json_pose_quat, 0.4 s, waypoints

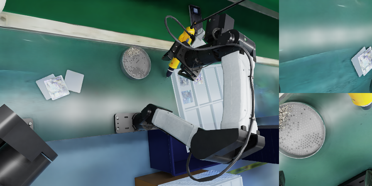R 186 -287 172, 8 -3 -100, -58 -81 -2, 80. L 171 264 117, 27 -50 -82, -5 -86 51, 88. Camera 4 196 702, 13 -53 -84, -8 -85 53
{"right": {"position": [0.186, -0.287, 0.172], "rotation": [0.004, 0.951, -0.306, 0.043], "gripper": 0.080}, "left": {"position": [0.171, 0.264, 0.117], "rotation": [0.265, 0.954, 0.011, 0.137], "gripper": 0.088}}

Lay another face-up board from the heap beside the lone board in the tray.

{"right": {"position": [0.177, -0.216, 0.166], "rotation": [-0.016, 0.975, -0.215, 0.051]}, "left": {"position": [0.172, 0.260, 0.125], "rotation": [0.282, 0.950, 0.020, 0.135]}}
